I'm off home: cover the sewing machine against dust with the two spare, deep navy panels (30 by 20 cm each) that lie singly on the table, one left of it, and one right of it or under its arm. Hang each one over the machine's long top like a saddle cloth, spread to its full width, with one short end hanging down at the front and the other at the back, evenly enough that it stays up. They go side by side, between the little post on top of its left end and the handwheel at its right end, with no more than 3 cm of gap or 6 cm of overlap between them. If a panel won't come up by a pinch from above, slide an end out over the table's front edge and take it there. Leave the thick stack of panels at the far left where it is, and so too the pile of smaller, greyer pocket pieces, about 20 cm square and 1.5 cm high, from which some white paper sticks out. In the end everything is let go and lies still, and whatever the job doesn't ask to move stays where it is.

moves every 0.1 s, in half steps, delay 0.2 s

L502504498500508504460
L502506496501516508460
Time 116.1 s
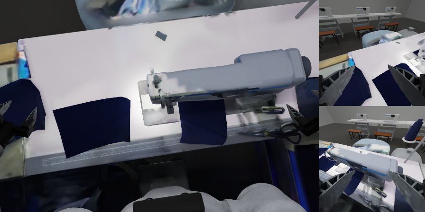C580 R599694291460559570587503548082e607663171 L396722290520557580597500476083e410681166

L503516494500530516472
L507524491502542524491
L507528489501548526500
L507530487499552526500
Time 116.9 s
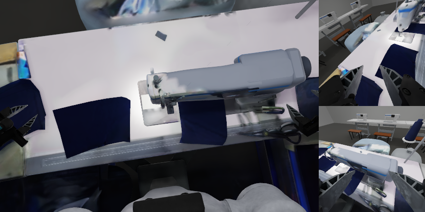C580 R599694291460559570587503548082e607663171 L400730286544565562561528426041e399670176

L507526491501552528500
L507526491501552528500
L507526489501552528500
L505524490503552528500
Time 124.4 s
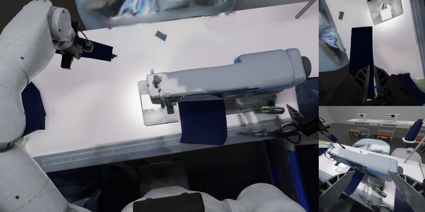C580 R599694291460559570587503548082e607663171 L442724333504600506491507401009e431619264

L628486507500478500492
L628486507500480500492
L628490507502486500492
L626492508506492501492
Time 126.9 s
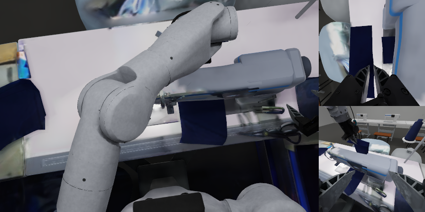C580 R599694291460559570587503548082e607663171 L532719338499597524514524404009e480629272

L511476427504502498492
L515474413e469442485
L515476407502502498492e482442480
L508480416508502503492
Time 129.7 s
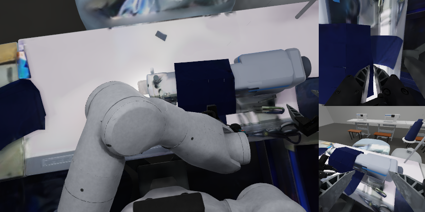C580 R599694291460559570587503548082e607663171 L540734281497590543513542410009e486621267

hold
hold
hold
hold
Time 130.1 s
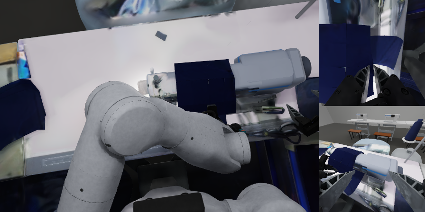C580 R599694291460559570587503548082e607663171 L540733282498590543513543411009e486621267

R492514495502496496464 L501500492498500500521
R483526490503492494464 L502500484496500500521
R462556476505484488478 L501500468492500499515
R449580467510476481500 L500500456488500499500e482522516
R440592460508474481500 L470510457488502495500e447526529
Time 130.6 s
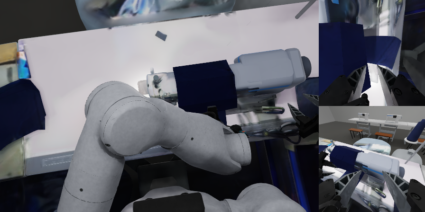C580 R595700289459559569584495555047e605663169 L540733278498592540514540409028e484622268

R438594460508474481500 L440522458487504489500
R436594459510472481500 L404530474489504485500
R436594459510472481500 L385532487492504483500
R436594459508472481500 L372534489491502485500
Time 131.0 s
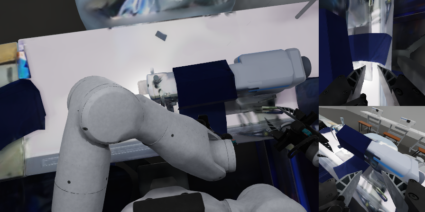C580 R583720282455561565568476569047e602662166 L531736272507594534513533407028e470625271

R435594461508472481500 L372532489491502485500
R433594465510470481500 L372524493493502487500e380480472
R433594471510470479500 L370518497495500489500e388470457
R428590493513466475500 L371506507
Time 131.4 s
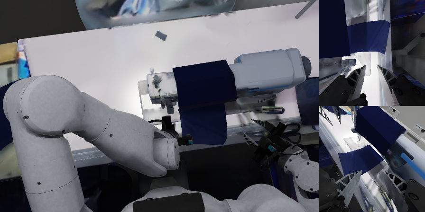C580 R571740274453564560546460579047e602665167 L506742270521593529512527405028e445623270

R424586515515462475500 L368500511498494502500
R425574543515462473500 L376492518
R430564561515462473500 L378490518e423462422
R441544567516466477500 L398490516e439470430
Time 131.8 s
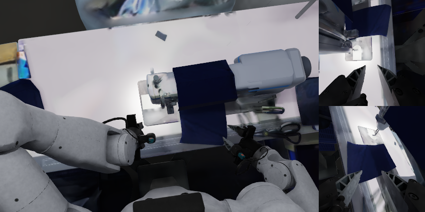C580 R557759275452570553516447583047e606675176 L481743272523593528513526404028e426616259

R454536560514472481500 L416492514
R470522541509482487500 L442494512
R481512528505490492500 L461496510
R491506513502496496500 L483498504
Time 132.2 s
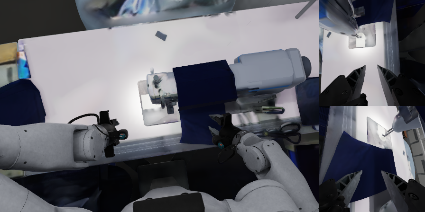C580 R547767285452572550491439579047e610686189 L465741275522593529514526404028e417611248

R499502506 L494500501
L498500500
hold
R498508500
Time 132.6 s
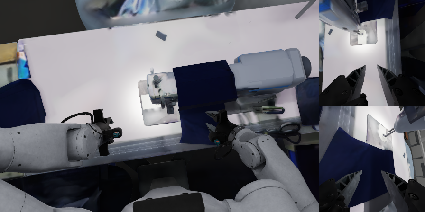C580 R546767287452572550489438578047e610689193 L463741275522593529514526405028e417609246

R496514502
R492518501498498500500
R492518501
R494514501
R498508500
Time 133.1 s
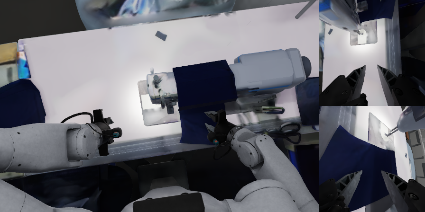C580 R545771287452573549488439578047e610690194 L463741275522593529514526405028e417609246

R498506500
R498508500
R498504500
hold
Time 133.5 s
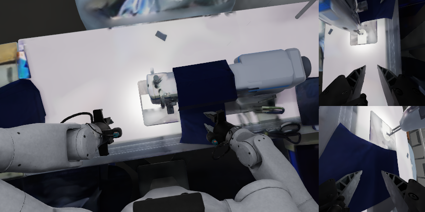C580 R545772287452572549488439578047e609691194 L462741275522593529514526405028e417609246

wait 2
R500504500
R500506500
R500508500
R500500500
R500500500
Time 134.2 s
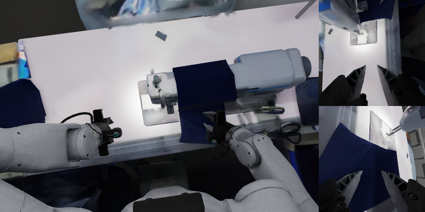C580 R544772287451572550488438578046e609691194 L462741275522593529514526405028e417609246

hold
hold
R501502494
R501504488502500500500
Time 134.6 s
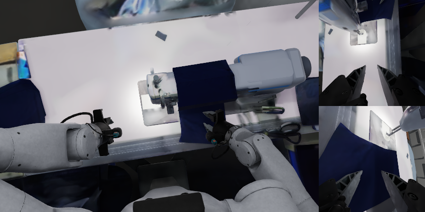C580 R544772287452572549488439578046e609691194 L462741275522593529514526405028e417609246

R505504470
R507504452
R507504446
R507504446
R507504446
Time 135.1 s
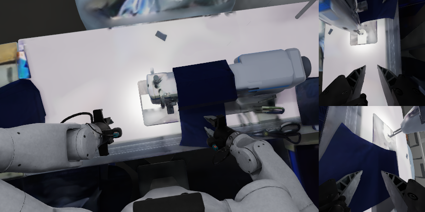C580 R545772281451571551489437577046e609687190 L462741275522593529514526405028e417609246

R508504444
R507482448
R507460454
R507460434506500503500
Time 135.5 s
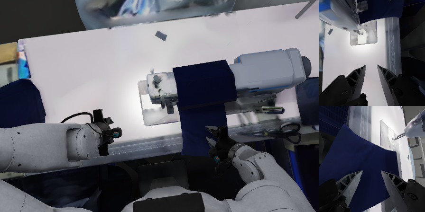C580 R547771271452572550488438578045e610679183 L462741275522593529514526405028e417609246

R509474408512500503500
R514498379512500501500
R514506377516502504500
R511532405517498508500
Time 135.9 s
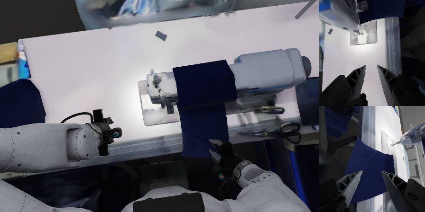C580 R548764257450565558488429570045e609669176 L462741275522593529514526405028e417609246

R508546442521492512500
R506538480517494510500
R502526498512496505500
R497510506508498503500
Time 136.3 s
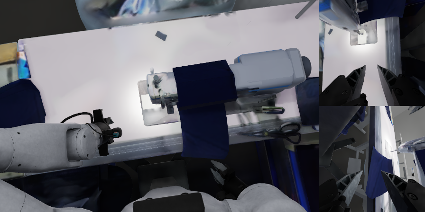C580 R550771243444553564491420559045e606666171 L462741275522593529514526405028e417609246

R500504504
hold
hold
hold
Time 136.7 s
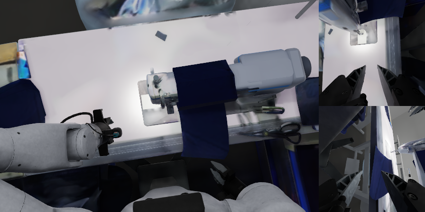C580 R550772243443550565492418556045e606670172 L462741275522593529514526405028e417609246

R497504512
R494508523
R490512537500502500500
R488516543
R487516545500504500500
R489514545
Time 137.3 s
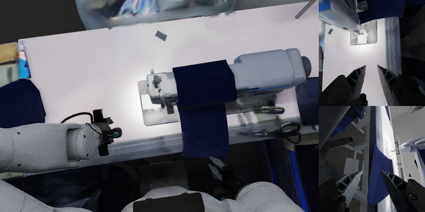C580 R548775249443551565492418557045e605674173 L462741275522593529514526405028e417609246

R492508535
R496506524
R497504510
hold
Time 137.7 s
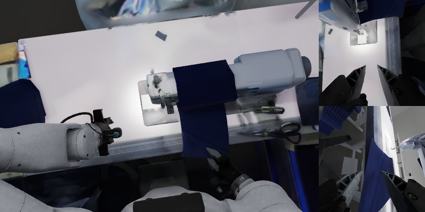C580 R547777256444551566492418557045e604679175 L462741275522593529514526405028e417609246

hold
hold
R500492502506502501460
R500484504512502501460
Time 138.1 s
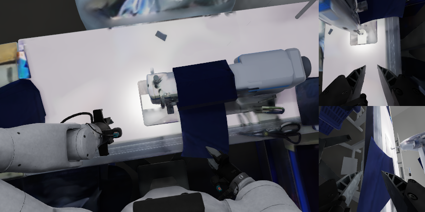C580 R546777257444551566493418557045e604680175 L462741275522593529514526405028e417609246

R500482500512500501469
R502484498510500501489
R504486496510500501493
R504488496510500501500
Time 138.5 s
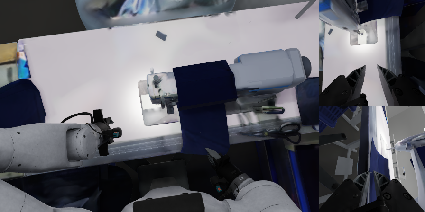C580 R546772258444543571495413549005e603679175 L462741275522593529514526405028e417609246

R504466500
R501438508502502498500
R501412514
R501404512498498500499
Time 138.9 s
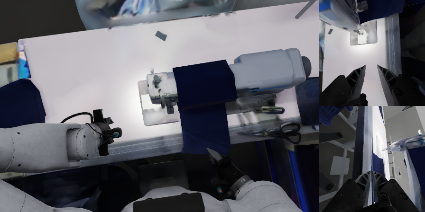C580 R546765259444539573495411544001e605674174 L462741275522593529514526405028e417609246

R507392509500492500499
R511384507506488501499
R516378504508486501499
R520374502508484501499
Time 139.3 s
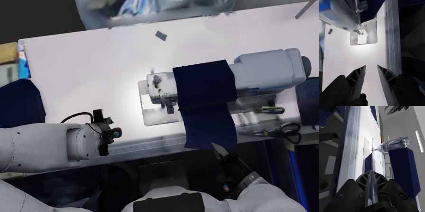C580 R548743263442538572494410543001e609658173 L462741275522593529514526405028e417609246

R524374500508482501499
R528376501508482501499
R542380506506488499499
R551382509506492497499
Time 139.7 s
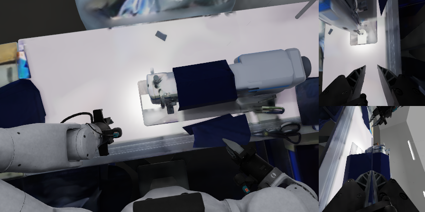C580 R553717264432531567492407535001e608637173 L462741275522593529514526405028e417609246

R563388512502500496499
R571394515500508496499
R577398516500510496499
R583402516501510494499e446418517
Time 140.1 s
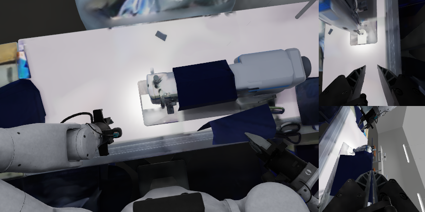C580 R565692267432529567493406533001e599619171 L462741275522593529514526405028e417609246

R587404517499510494499e453416531
R585408516496510496499
R579408530496512496499
R572408543498512496499
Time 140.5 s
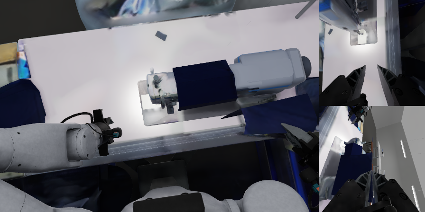C580 R581671271437528572496406533001e589603176 L462741275522593529514526405028e417609246

R539432574498506496499
R512464602491502493499
R478486616494498497499e499446637
R464502621494496497499
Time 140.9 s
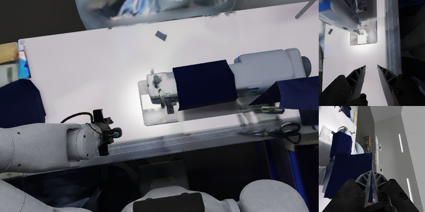C580 R591653287443528577497405532001e584589194 L462741275522593529514526405028e417609246

R456512618492496499499
R458510616494496499499
R464512597496496500499e502500583
R472512580e506506557
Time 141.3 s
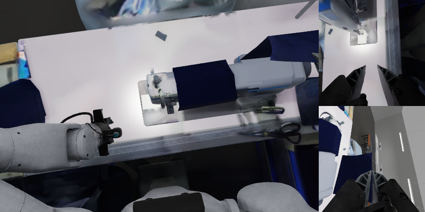C580 R585651312443528577497405533001e582582218 L462741275522593529514526405028e417609246

R481506552
R487508533
R492506515
R496506504e506502497
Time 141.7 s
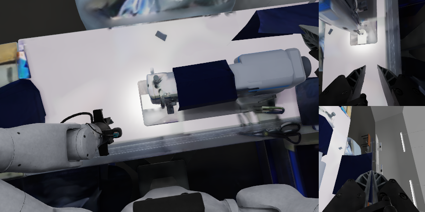C580 R581652325442529576496406533001e582582228 L462741275522593529514526405028e417609246

Re509502493
hold
hold
hold
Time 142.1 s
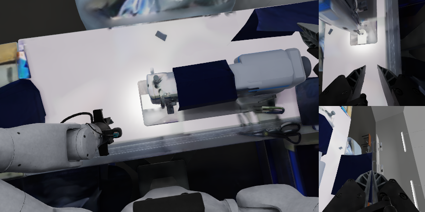C580 R580652325442530576495406534001e583582229 L462741275522593529514526405028e417609246

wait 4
R500518498
R498536496
R497576490
R498610484e588548507
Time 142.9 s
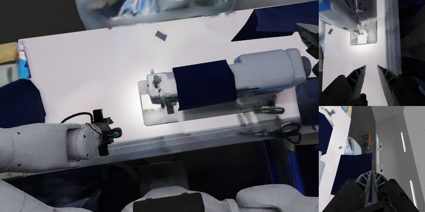C580 R580655325442530576495406533001e587585230 L462741275522593529514526405028e417609246

R496630476e602564506
R497628472497500506499
R500616462501500506499
R503608452506500505499
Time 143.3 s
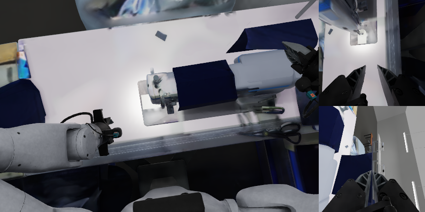C580 R580679321442530576494406533001e602595231 L462741275522593529514526405028e417609246

R504594444510500505499e571582493
R506586438511500507499e563584488
R510572439515502508499
R511572433516502506499
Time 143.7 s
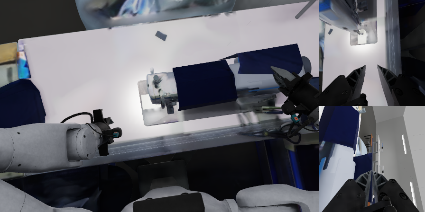C580 R581698310440523577495403525001e615610233 L462741275522593529514526405028e417609246

R510564439510502503499
R510556445506502503499
R507544450506500503499
R507540450506500503499
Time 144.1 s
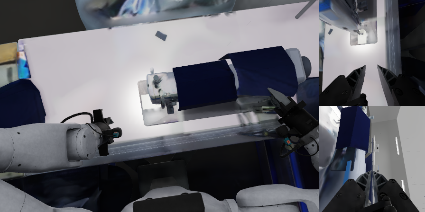C580 R583709298441513580497401514001e623623233 L462741275522593529514526405028e417609246

R508530457e514538485
R506528462504500500499e512532483
R504514480506500501499
R501510488
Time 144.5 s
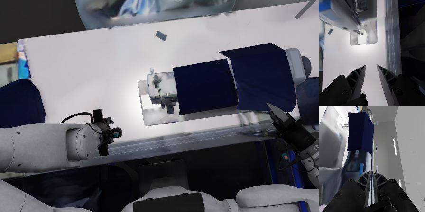C580 R584716289441509580498401510001e625631232 L462741275522593529514526405028e417609246

R503504494
R502502496
R502502496
R502502496
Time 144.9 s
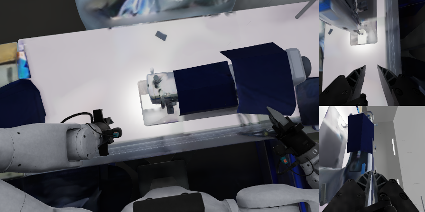C580 R584717288441508580499400509001e626633231 L462741275522593529514526405028e417609246

hold
hold
hold
hold
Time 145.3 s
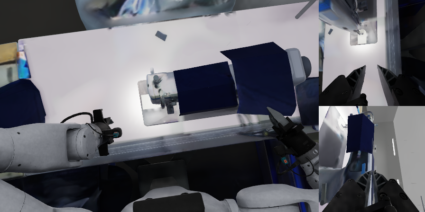C580 R585717288440508580499400509001e626633231 L462741275522593529514526405028e417609246

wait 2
R500506500500500500528
R500512500500500500528
R498528500502502500519
R498540500
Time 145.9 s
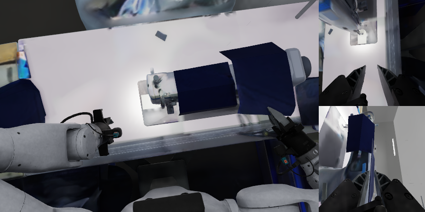C580 R585718288440508580499400509025e626635231 L462741275522593529514526405028e417609246

R498546502
R498548504
R498552504
R497554506
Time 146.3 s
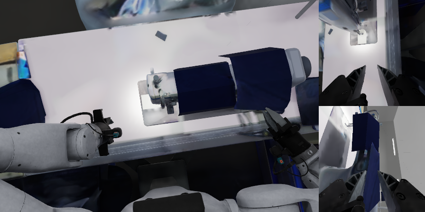C580 R585727288441508581498400508028e627643231 L462741275522593529514526405028e417609246

R511556487488500499500
R525556468474500497500
R560538464466500495500
R589518473464500494500
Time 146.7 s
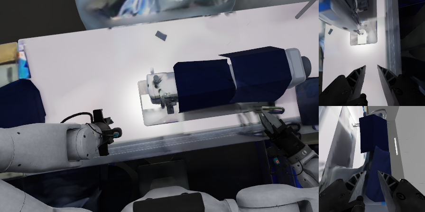C580 R587738285441515579498402517028e628648231 L462741275522593529514526405028e417609246

R594498489471500491500
R584488502479500492500
R558486506488500495500e499472488
R538490506494500495500e499482486
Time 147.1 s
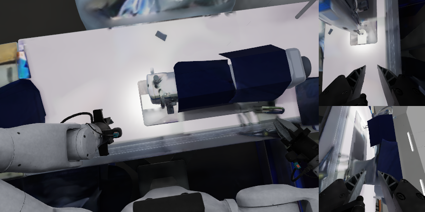C580 R603740281441534573496408539028e627641231 L462741275522593529514526405028e417609246

R515490510
R507494509
hold
hold
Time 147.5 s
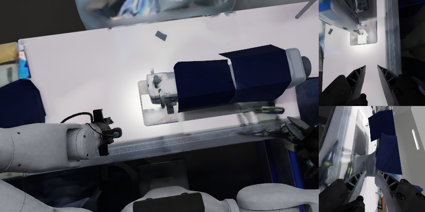C580 R608738282442537572494409542028e627638230 L462741275522593529514526405028e417609246

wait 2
R488486499496500500500
R476472498492500499500
R448440495488502499500
R429416491482502496500
R412404497478500496500
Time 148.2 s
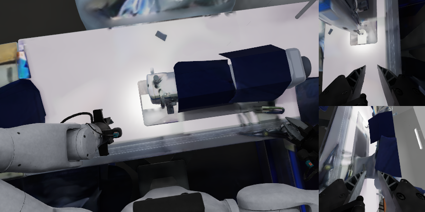C580 R603734281442542570493412548028e624628229 L462741275522593529514526405028e417609246

R405406503478500496500
R394418516474498495500e428388477
R387432525470498495500e424404480
R381438542474496495500
